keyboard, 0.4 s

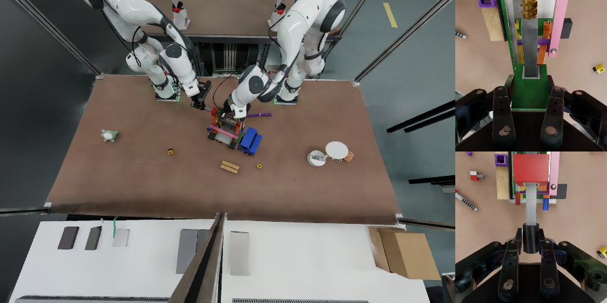R -160 773 555, 18 98 -7, -42 1 -91, 24. L -38 762 498, -43 88 19, -44 -2 -90, 40. Camera 1053, 0 95 31, 100 0 0

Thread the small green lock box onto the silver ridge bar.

R> f2 s1 i4 l2 x24 L> r2 w1 x40
